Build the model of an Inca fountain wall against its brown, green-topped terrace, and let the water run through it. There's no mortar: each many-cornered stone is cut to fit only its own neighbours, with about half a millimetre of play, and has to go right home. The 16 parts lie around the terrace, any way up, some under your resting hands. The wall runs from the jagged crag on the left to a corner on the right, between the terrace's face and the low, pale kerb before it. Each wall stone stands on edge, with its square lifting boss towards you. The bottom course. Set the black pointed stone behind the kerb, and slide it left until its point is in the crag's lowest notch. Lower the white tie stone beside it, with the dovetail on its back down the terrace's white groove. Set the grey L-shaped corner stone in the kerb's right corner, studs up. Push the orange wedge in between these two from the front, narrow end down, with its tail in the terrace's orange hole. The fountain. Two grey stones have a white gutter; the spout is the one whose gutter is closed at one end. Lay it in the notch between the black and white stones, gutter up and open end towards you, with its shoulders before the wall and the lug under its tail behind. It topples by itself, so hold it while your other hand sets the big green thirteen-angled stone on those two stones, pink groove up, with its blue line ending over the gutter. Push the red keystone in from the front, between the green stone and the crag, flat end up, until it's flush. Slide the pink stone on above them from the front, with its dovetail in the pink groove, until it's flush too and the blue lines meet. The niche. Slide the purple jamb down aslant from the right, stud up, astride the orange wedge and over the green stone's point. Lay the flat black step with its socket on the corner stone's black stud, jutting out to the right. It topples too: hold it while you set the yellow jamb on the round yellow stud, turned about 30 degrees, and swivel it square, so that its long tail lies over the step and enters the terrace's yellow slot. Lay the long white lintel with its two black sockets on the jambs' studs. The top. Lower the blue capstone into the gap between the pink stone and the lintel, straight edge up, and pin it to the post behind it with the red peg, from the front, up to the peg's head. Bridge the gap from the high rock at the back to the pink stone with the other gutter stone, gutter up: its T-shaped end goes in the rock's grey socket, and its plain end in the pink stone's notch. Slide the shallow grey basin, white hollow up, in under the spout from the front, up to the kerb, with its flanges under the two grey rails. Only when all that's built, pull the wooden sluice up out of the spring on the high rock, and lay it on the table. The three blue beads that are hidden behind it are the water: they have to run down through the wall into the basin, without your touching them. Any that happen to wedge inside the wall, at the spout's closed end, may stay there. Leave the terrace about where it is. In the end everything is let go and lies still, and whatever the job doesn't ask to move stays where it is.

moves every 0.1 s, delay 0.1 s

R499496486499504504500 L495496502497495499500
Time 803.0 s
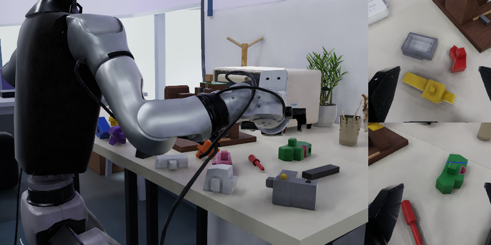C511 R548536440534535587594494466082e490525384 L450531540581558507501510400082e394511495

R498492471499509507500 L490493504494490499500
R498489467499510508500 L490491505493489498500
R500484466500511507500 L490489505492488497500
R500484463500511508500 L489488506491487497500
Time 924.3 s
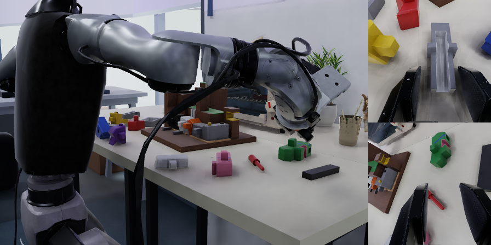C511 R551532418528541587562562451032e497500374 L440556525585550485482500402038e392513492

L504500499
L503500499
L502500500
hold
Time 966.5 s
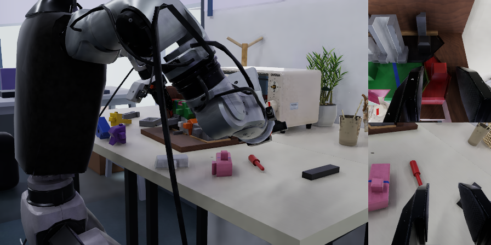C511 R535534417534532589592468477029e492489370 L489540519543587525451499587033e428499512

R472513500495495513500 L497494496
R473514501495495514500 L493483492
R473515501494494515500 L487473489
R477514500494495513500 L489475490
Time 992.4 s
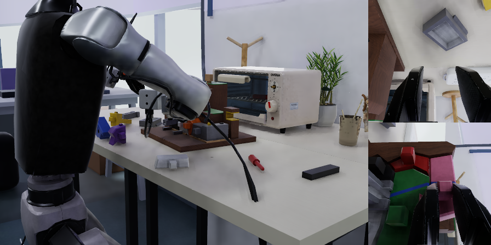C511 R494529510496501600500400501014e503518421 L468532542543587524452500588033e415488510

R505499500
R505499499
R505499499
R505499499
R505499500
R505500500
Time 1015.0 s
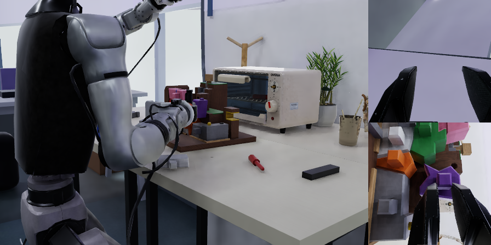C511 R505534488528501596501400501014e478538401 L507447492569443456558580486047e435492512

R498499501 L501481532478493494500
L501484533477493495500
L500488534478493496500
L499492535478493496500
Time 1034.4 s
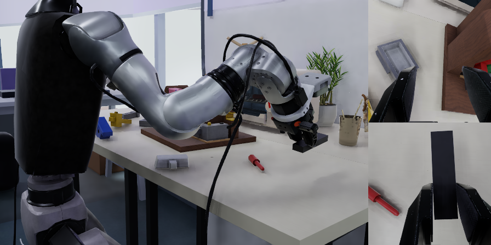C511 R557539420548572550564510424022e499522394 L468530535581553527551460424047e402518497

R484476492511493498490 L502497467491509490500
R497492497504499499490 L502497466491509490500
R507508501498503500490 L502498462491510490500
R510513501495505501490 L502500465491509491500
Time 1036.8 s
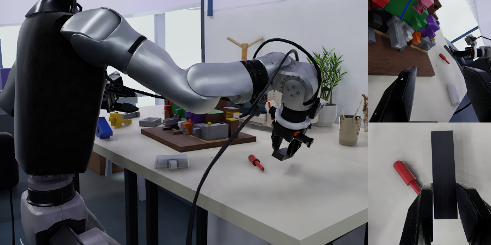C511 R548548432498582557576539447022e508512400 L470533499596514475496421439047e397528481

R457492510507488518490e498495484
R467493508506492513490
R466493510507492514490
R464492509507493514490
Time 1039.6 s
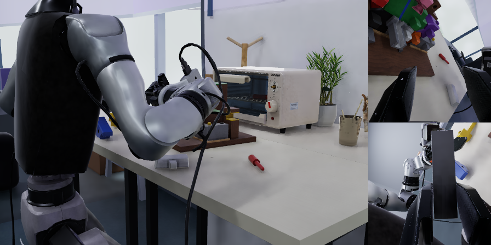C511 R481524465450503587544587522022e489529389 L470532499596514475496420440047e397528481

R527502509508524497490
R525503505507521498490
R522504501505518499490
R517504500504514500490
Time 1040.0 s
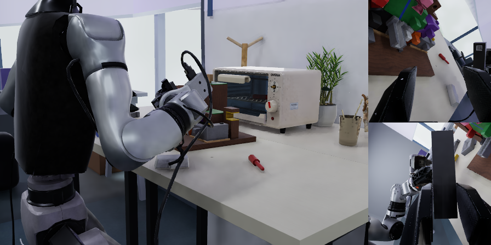C511 R489526468474498596552584516022e481533388 L470532499596514475496420440047e397528481

R512505498503511501490
R510505498502509501490
R508505498502509501490
R508505498503509501490
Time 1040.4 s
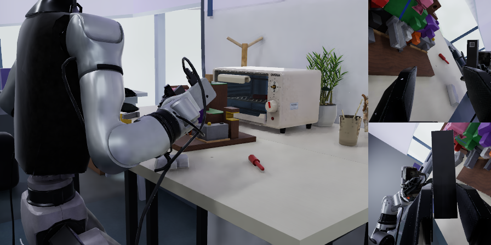C511 R492528468485496599554584511022e476534388 L470532499596514475496420440047e397528481

R508505497503508501490
R505503498502506501490
R502502498501503502490
hold
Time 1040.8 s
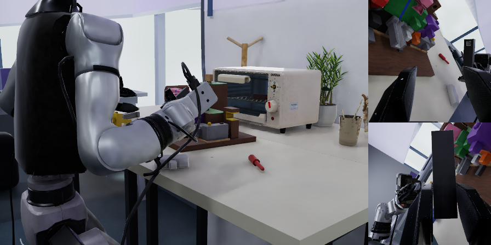C511 R495529468493494600555583509022e473535387 L470532499596514475496420440047e397528481

hold
hold
hold
hold
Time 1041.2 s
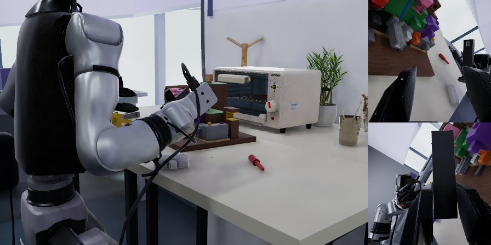C511 R494530468494494600554584508022e472535387 L470532499596514475496420440047e397528481

hold
hold
hold
hold
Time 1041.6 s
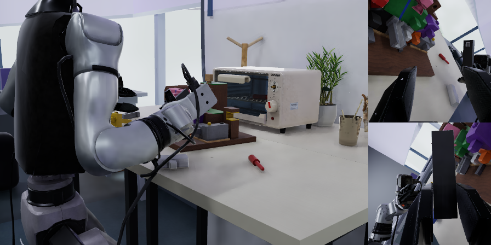C511 R494529468494493600553584509022e472535387 L470532499596514475496420440047e397527481

hold
R502496500497497494490 L493497513502498501500
R503491501494494489490 L485494525503497503500
R502492501493493488490 L484494527503497503500
R504494501493493489490 L484496531503496503500
R507496501492492488490 L483498535504495504500
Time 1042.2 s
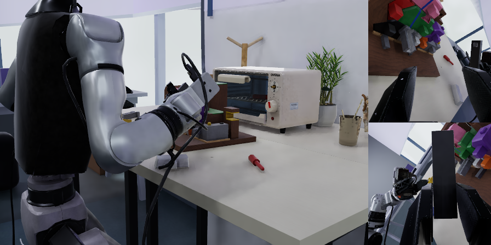C511 R495526468486500599563577509022e480533388 L465530507596516478499422438047e395524485

R509497501493493489490 L484501534505495505500
R512500501492494489490 L484501535505494505500
R514500501492493488490 L483503538505494505500
R513500501492494489490 L485502535505494505500
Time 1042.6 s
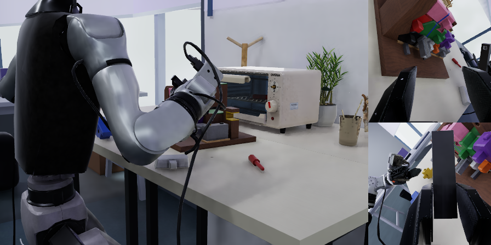C511 R498523469476509597573568511022e489529389 L460530518596523484506425434047e395519490

R515504502491494489490 L485506535506495504500
R518505503491493487490 L485510536505495505500
R519505502492494488490 L486511533505495505500
R522508502491494487490 L491508520503497504500
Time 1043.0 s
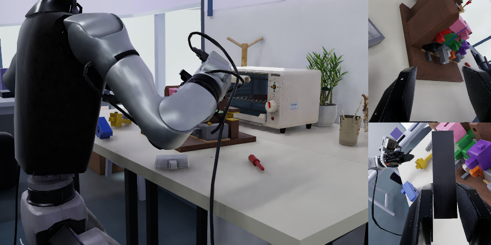C511 R502523470469521593581558514022e498523392 L455532530596527490513428431047e396515494

R525508503490492485490 L495504508502499502500
R531510505489491482490 L498501503
R532513505489491482490 L499500503
R534515504489492481490 L499500503
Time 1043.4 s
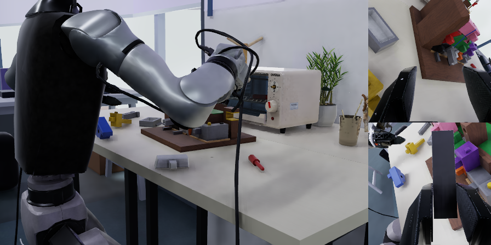C511 R508524472463534586587546519022e505516396 L454534531596528491514429431047e396514495

R535515504489492480490 L499500503
R535515504489492480490 L500500502
R534516504489492480490
R532516504489491480490
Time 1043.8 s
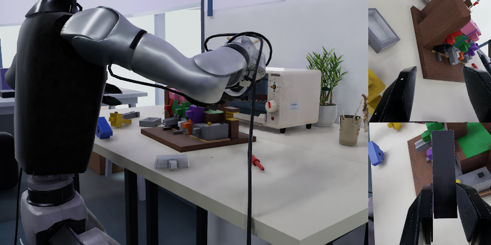C511 R518529474461553575592528528022e510507404 L454534531595528491515429431047e396514495

R530515503490492481490
R524510501493495486490
R520508500494496487490
R518505501495496487490
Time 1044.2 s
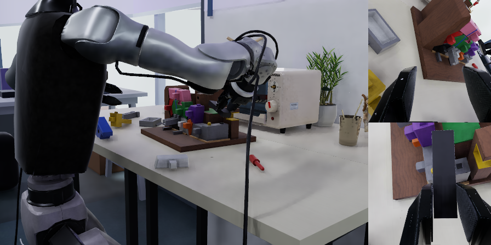C511 R523534475463565566592517535022e511504411 L454534531595528491515430431047e396514495

R518503502495495487490
R516501501496497489490
R515501501496497490490
R514501501497497489490
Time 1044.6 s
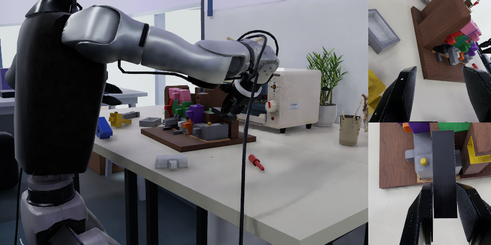C511 R526537476465573559591509541022e511502415 L454534531595529491515430431047e396514496

R513501502496496489490
R514502502496496488490
R512499502497498491490
R511497500499500494490
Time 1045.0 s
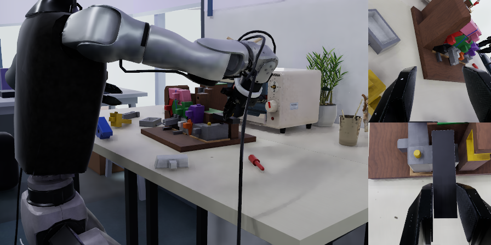C511 R528539476469579553588503547022e511501418 L454534531595529491515430431047e396514496

R509494500500502496490
R508493501501502497490
R508493501501502497490
R508493501501502497490
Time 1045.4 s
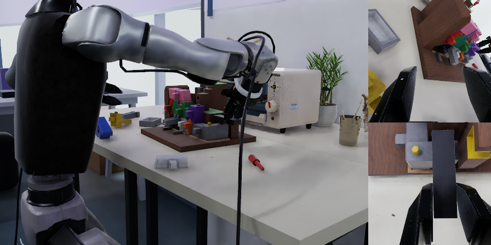C511 R528540476470580552588502548022e511501418 L454534531595529491515430431047e396514496

R507494500501502497490
R504496500
R503497501
R501498501
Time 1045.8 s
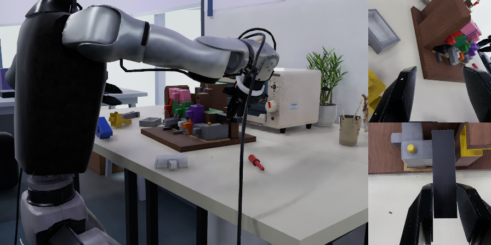C511 R530539476472580553588500547022e511500418 L454534531595529491515430431047e396514496

hold
hold
hold
hold
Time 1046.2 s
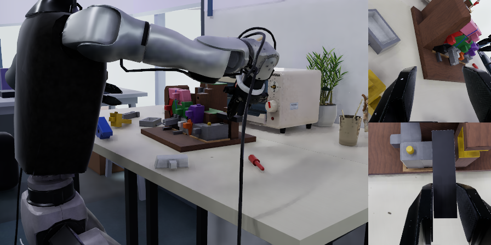C511 R530538476473580553588499547022e511500418 L454534531595529491515430431047e396514496

hold
R500503500
R500505500499500500490
R500507500
R499509500498499500490
R498509500
R498508500
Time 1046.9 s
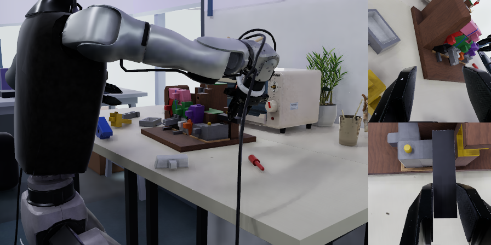C511 R530539476473581553589499546022e511501419 L454534531595529491515430431047e396514496

R498507500
R498507500
R498508499
R498508499
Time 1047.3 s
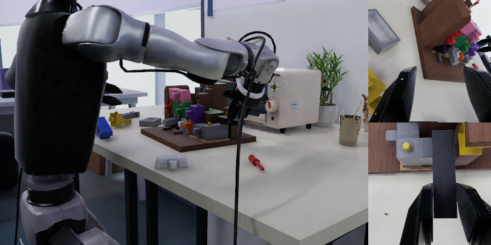C511 R530541476473581553589499547022e511501419 L454534531595529491515430431047e396514496

R498507499
R498505500
R498504500
R498504499
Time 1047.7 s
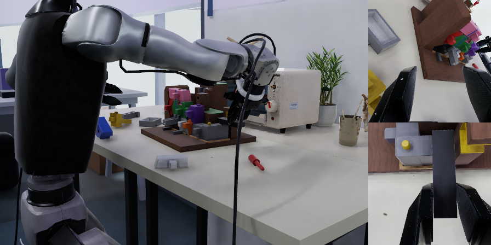C511 R530541476473581553588499547022e511502419 L454534531595529491515430431047e396514496

R498504499
R498504499
R498504499
R498504499
R498503499
R498502499
R499502499
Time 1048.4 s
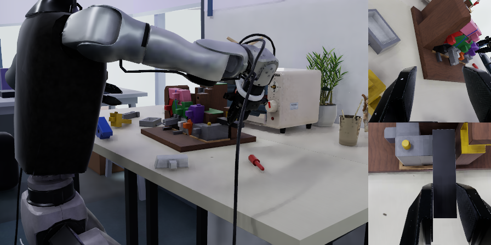C511 R530542477473581552588499547022e511502419 L454534531595529491515430431047e396514496

R499502499
R500502499
R499501500
R499500500
hold
R499499500
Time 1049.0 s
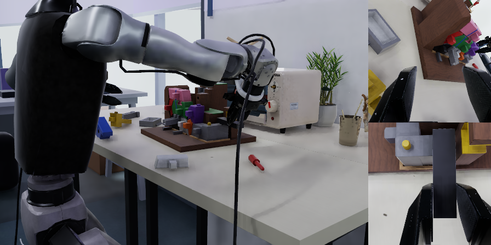C511 R530542476473581552588499547022e511502419 L454534531595529491515430431047e396514496

R499498500
R499498500
R500497500
R500496500
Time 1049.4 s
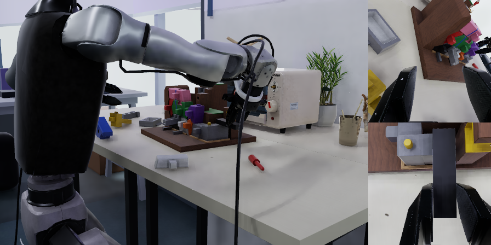C511 R530543476473582551588500547022e511502419 L454534531595529491515430431047e396514496

R501498501
R501499501
hold
hold
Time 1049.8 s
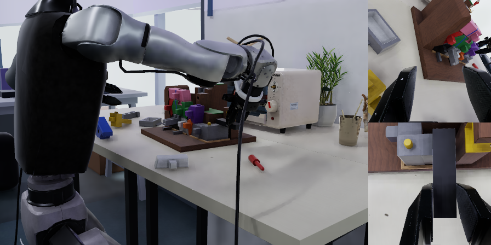C511 R530543476473581551588500547022e511502419 L454534531595529491515430431047e396514496

hold
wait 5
R501499500 L499499500507501503500
L498499500515502506500
L498498500520504508483
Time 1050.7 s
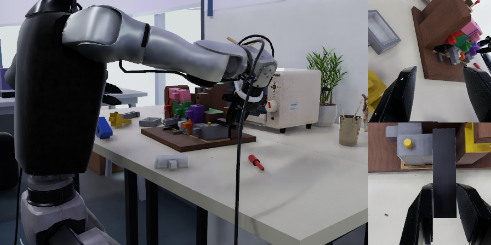C511 R530543476473581551588500547022e511502419 L454534531595531492516433428047e396514495

L498498501521504508483
L498498501521505509490
L497499501521505508500
L497499501521506508500
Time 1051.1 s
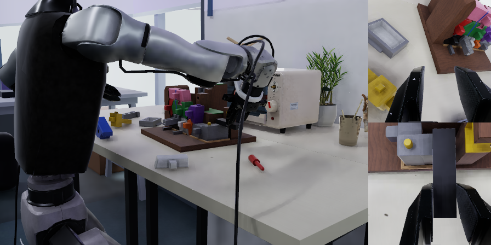C511 R530543476473581552588500547022e511502419 L453533532591542496517454413031e393512494

L497499501521507508500
L497500501521508508500
L497499502521508508500
L496500502521508508500
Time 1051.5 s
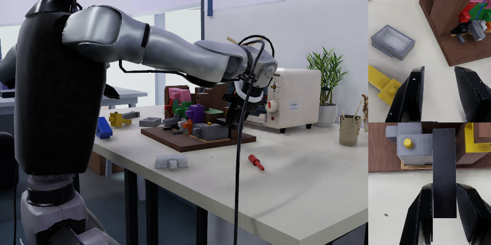C511 R530543476473581552588500547022e511502419 L452533532586551500513478403031e391510493

L496500502521509508500
L496500501520509507500
L496500501520510507500
L496501501519511508500
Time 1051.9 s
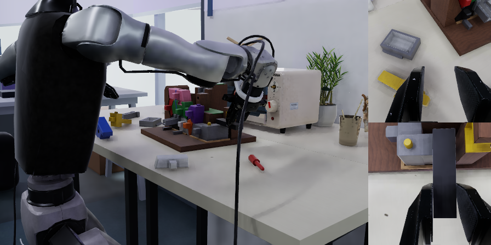C511 R530543476473581552588500547022e511502419 L451533532581558503503502400031e390508492

L496501501519511508500
L496501501518511508500
L495502500518512508500
L495502501518512509500
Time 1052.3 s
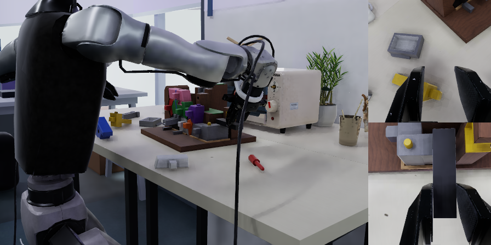C511 R530543476473581552588500547022e511502419 L450533532576565507486526404031e389506492

L495503501518513509500
L495503501517513509500
L495503501516513509500
L494504501515513509500
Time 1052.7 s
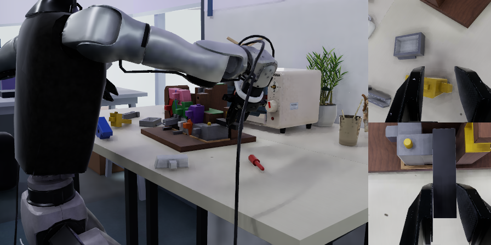C511 R530543476473581552588500547022e511502419 L449533532571570509470541414031e388505492

L493504501515513509500
L493505501515514510500
L493505501515514510500
L494504502514514510500
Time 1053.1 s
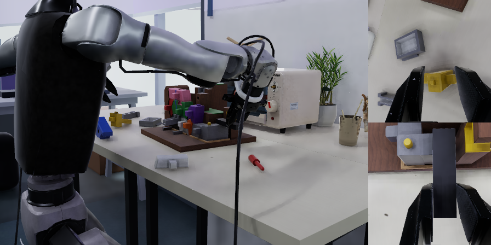C511 R530543476473581552588500547022e511502419 L448534532565575511452552430031e388503493

L493505502513514510500
L494505502513514511500
L493506501513514511500
L494505501512514511500
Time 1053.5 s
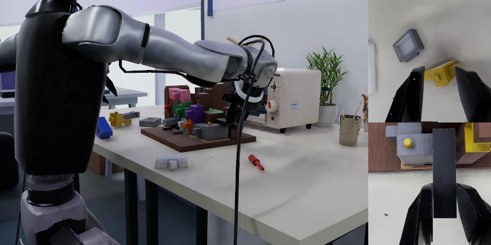C511 R530543476473581552588500547022e511502419 L447535532558580512434556450031e389500494

L493505502512515511500
L494505502512515511500e504498505
L494506502511515512500e504498504
L494506502510514512500
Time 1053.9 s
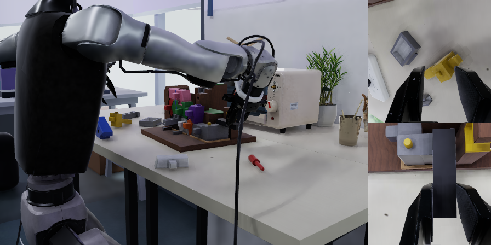C511 R530543476473581552588500547022e511502419 L446536533551585515420553473031e390498496

L493506501510514513500
L494506501510514513500
L495505502510515513500
L495505502509515513500
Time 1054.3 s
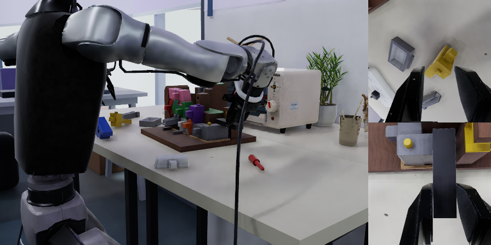C511 R530543476473581552588500547022e511502419 L445537533540590518409542495031e392496498

L495505502509515513500
L495505502508514513500
L495505502508514514500
L496505502508514514500
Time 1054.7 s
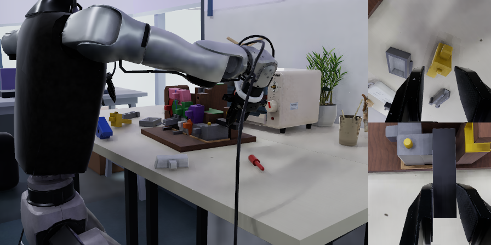C511 R530543476473581552588500547022e511502419 L445538533530593521405526518031e395493500

L496506502508514514500
L496506502507514515500
L496505502507513516500
L496504501504508510500
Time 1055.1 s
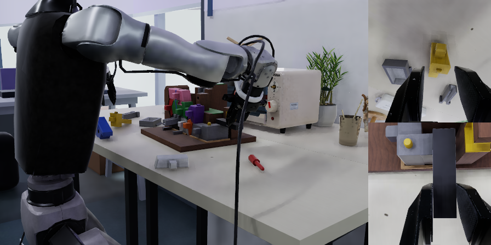C511 R530543476473581552588500547022e511502419 L444539533518595526408507537031e398489502

L496504501501502504500
L497503501
L498502502
L498501502
